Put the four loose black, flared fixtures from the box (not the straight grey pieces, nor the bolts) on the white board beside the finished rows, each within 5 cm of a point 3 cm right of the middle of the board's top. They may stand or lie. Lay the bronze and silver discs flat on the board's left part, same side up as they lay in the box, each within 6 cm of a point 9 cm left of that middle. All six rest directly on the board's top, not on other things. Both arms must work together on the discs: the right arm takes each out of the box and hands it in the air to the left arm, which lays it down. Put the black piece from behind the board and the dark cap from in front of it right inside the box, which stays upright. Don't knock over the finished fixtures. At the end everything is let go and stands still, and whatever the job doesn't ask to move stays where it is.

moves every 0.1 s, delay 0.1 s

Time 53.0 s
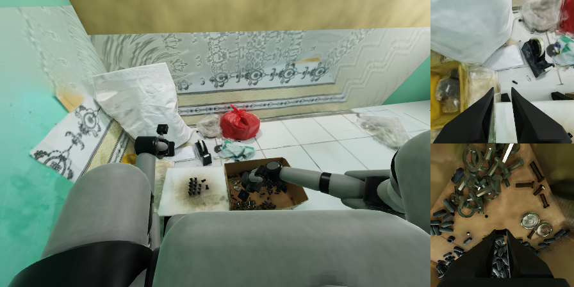C546 R541673331498600501419498559019e595570279 L439629363498579562600501502030e447604257

R506451498499508498490
R507449497499510498490
R495451496499513498490
R485456494498517498490
R467471491498518499490
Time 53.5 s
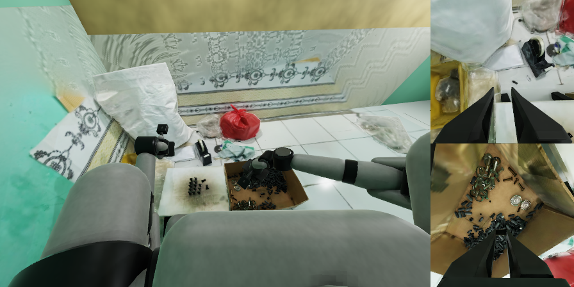C546 R540648332500600502430498572019e601559278 L439629363498579562600501502030e447604257

R455484489498518499490
R446496488498518500490
R441500487498518501490
R439502487498517501490
R441504488497517500490
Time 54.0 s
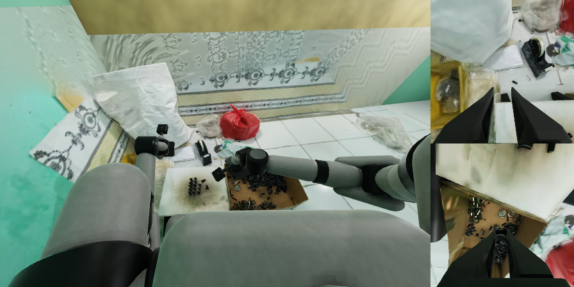C546 R517641329501600503458498591019e589567285 L439629363498579562600501502030e447604257

R442505489498515500490
R442505489499512501490e444510522
R454507488498506501490e456504516
R467507494
R485504500
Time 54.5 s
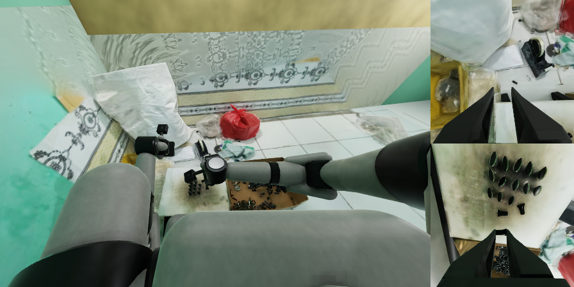C546 R491643325500600500476500597019e566575294 L439629363498579562600501502030e447604257

R497504498
R502504497
R502504497
R502504496
R503504497
R503504497
R502504497
R502503497
R502504497
R503504497
R503504497
R502504497
R504511494
R506518492
R507521491
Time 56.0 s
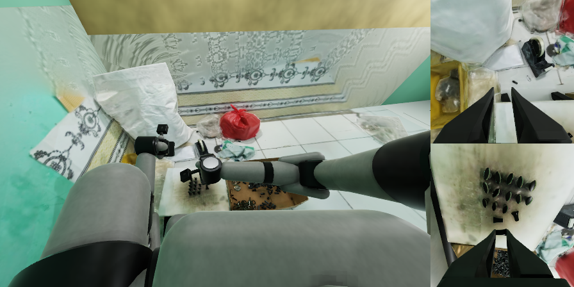C546 R488644325499600501476499597019e563576294 L439629363498579562600501502030e447604257

R508519493
R504515495
R503513497
R502510497499500499514
R502506498499500499510
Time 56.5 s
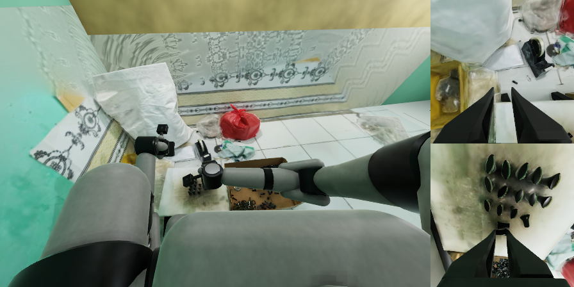C546 R490651323500600500477500597019e563579292 L439629363498579562600501502030e447604257

R502504499500500499509
R501503498
R501503498
R501502498
R501491498
R502481499
R519477500
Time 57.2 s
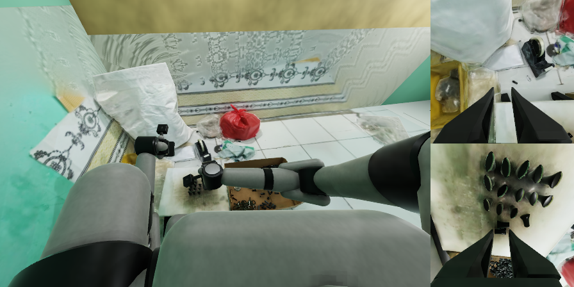C546 R490649324500600501477499597027e565578292 L439629363498579562600501502030e447604257

R538482501
R558494502498499495491e545475498
R564501504499497494491e545473494
R564501507502496494495
R563502504501495493500
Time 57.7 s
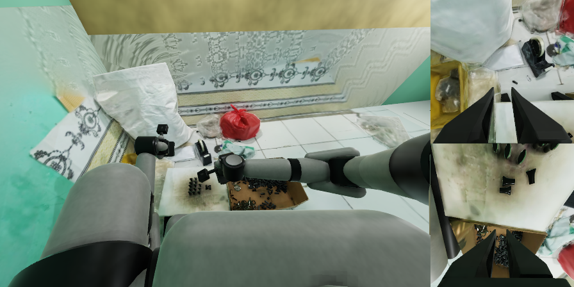C546 R509642326503600502472499596018e580567292 L439629363498579562600501502030e447604257

R563503503500495493500
R562502505501495494500
R561508504501496494500
R561513505501496494500
R548530502500497495500
